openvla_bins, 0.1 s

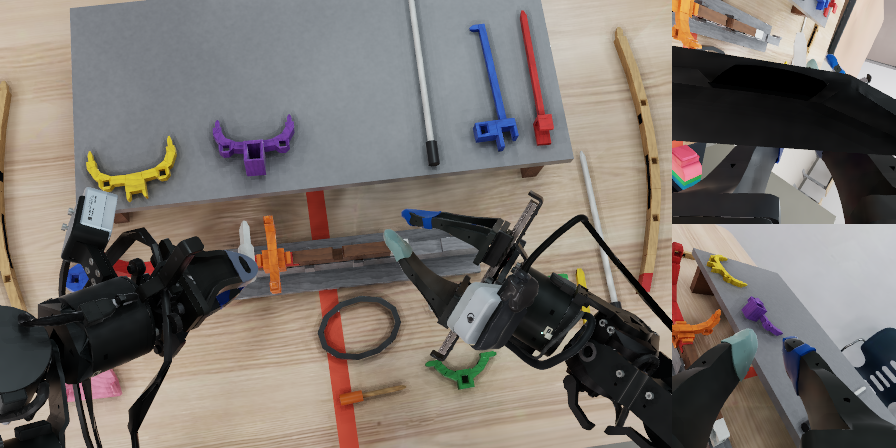R 56 4 670, -84 -51 17, 44 -83 -34, 20. L -72 38 612, 70 -25 66, 46 -55 -70, 11. Camera 824, 0 -26 -97

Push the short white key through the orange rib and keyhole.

130 129 131 114 129 130 51 124 134 135 130 116 134 0
